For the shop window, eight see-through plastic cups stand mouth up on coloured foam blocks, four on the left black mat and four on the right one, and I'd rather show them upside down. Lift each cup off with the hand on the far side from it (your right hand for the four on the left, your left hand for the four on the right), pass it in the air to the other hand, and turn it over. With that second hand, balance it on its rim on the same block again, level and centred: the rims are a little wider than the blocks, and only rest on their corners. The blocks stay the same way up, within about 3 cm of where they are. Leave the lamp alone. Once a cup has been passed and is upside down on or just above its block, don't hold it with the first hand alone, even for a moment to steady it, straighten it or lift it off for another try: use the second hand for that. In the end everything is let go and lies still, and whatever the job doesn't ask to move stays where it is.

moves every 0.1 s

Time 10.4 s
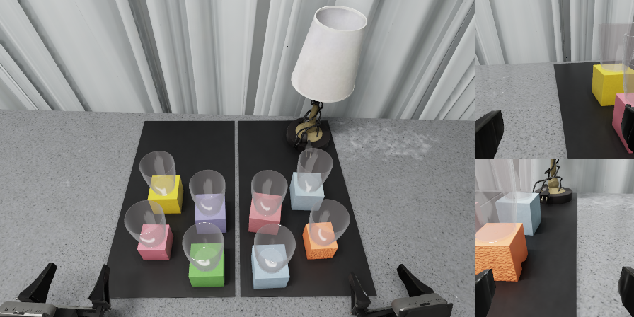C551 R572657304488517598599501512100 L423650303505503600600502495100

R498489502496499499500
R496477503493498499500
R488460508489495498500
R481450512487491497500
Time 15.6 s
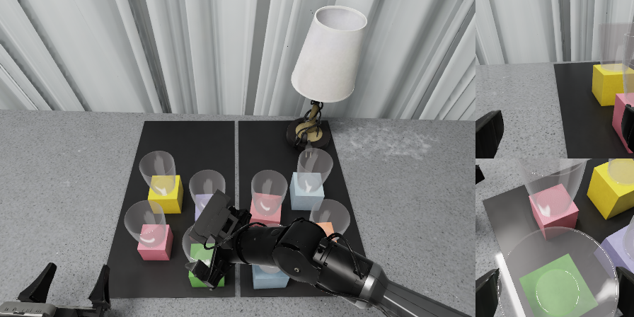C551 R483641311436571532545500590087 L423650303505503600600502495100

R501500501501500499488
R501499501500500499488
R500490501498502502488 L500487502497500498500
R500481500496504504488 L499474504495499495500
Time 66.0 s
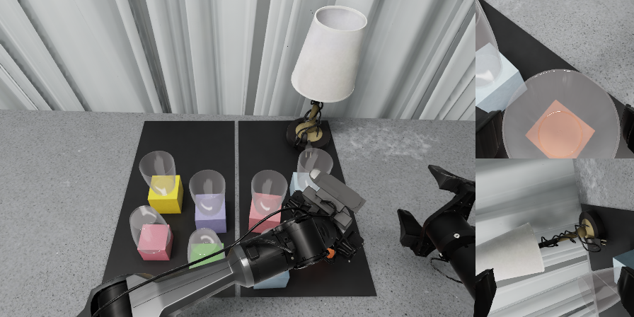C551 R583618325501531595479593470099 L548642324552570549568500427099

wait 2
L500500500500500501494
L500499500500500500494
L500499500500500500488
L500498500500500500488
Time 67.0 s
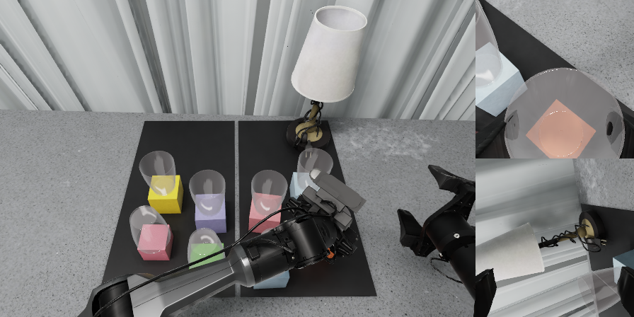C551 R583618325501531595479593470099 L548641325552570549569500427075

L496471503492492491488
L493467504488489487494
R491497503499496501500 L488466505482485482494
R483494505499493502500 L483466506478482478494
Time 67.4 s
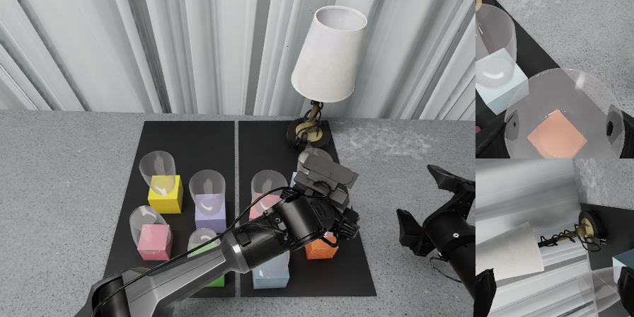C551 R582618326500531595479593470099 L546633327554569548577482438075

R472490507498488503500 L476463507474481474504
R464487507498486504500 L472459507473480471500
R455485507497483504500 L467461507472480470500
R450485506497481505500 L466466506472480470500
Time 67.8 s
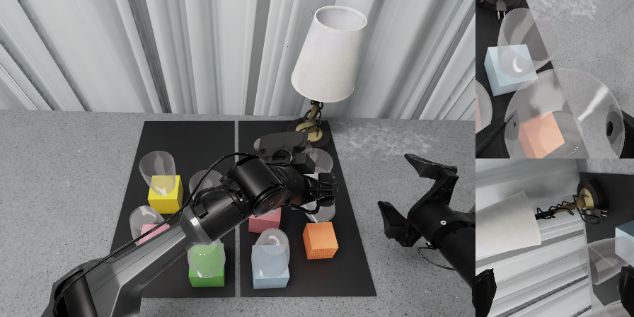C551 R570614329484532593481592465099 L535622332561566544579447469075

R446484503496479505500 L466470505472479469500
R442483501496478506500 L465472505473479468500
R438483498496477505500 L463474504474479467500
R437484495495477505500 L461477504474478466500
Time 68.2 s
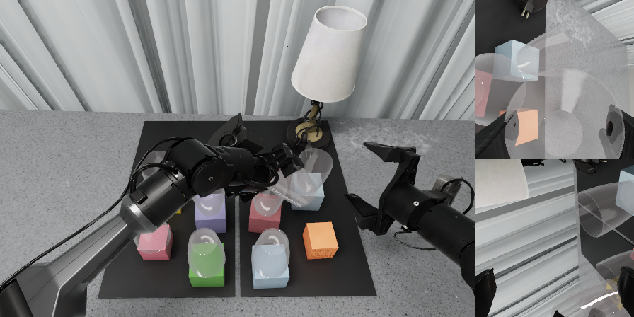C551 R552610331461536585487589456099 L519614335568558545562422506075

R437484491495477505500 L459481503475477466500
R437485488495477506500 L458484504475476466500
R440487487495479505500 L461489503478477468500
R443488486496480505500 L464493504480478469500
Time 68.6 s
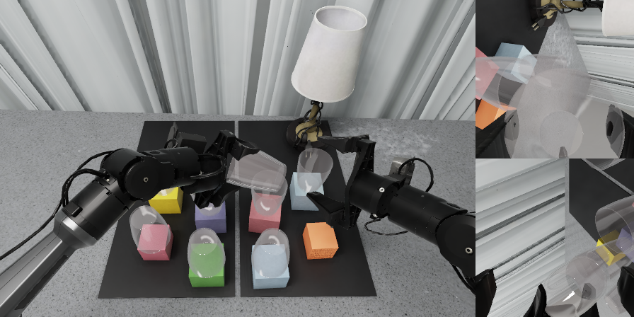C551 R533606330442538572494586450099 L502610336571547553531412536075

R449491487497483504500 L470497504483481473500
R453493488497485504500 L475499504484483476500
R462495492498489503500 L488500504489489482500
R468495496499492503500 L498500504492494487500
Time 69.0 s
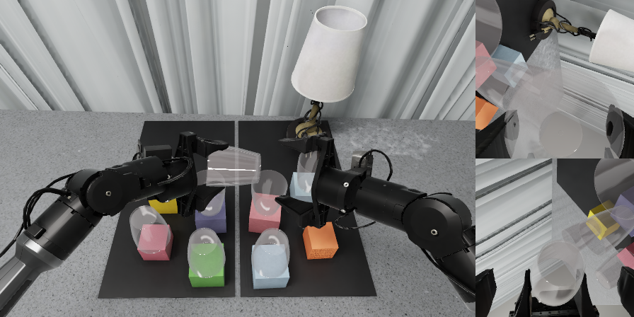C551 R518608329431540561501584446099 L492609335569540560509413548075

R481492496500496504500 L505500504494497491500
R491490495501498503500 L507501504494498493500
R498488494501499503500 L507501504495498493500
R500488493502499503500 L507501504495498493500
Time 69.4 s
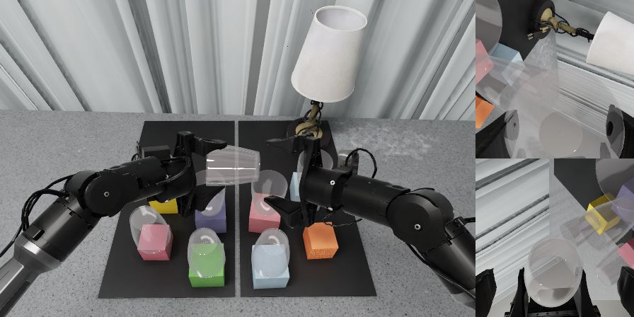C551 R514608330430540559502583445099 L492609335570538560505413549075

R500488493502499502500 L507502503496499494500
R500489493 L506504502496499496500
R500489493 L504505502497500498500
R500492493 L502505502
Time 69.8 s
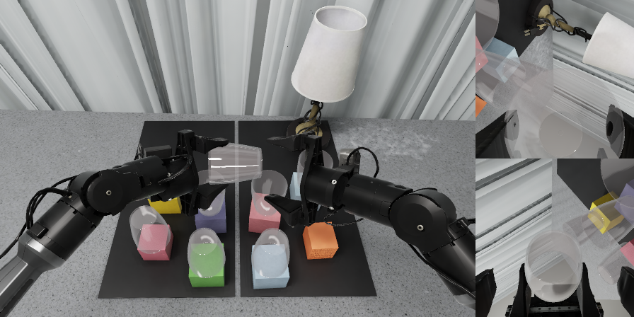C551 R515607329430539559501584446099 L494609336571537560500414552075

R500495495 L501503501
R499498497
R499500498
R500501498
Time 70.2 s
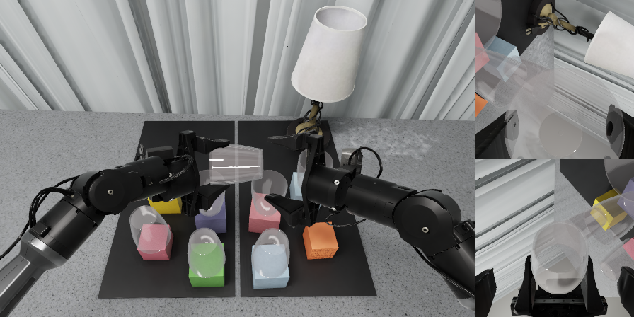C551 R515605328429538559500585447099 L494609336571537560501415552075

R500502499
hold
hold
hold
R493505506500500500495
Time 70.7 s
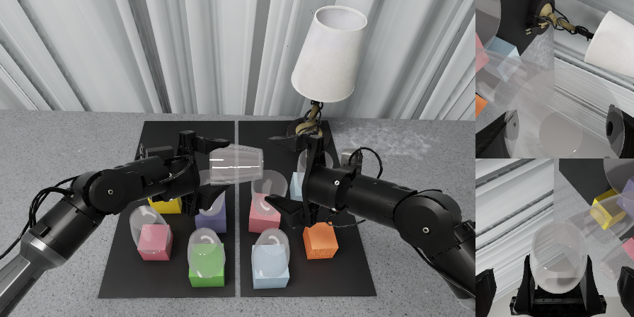C551 R514605328429538559501585447098 L494609336571537560501415552075

R487509512500501500495
R482512519500501500492
R480513524500502500492
R483510523501503500492
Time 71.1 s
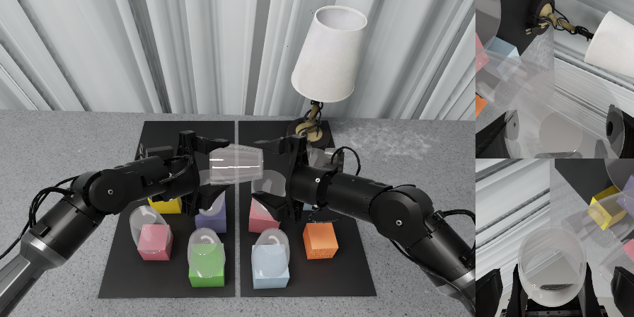C551 R508610332428539558501583445087 L494609336571537560501415552075

R487506520502503500492
R493501513502502501492
R498498509503502501492
R501496506503502500492
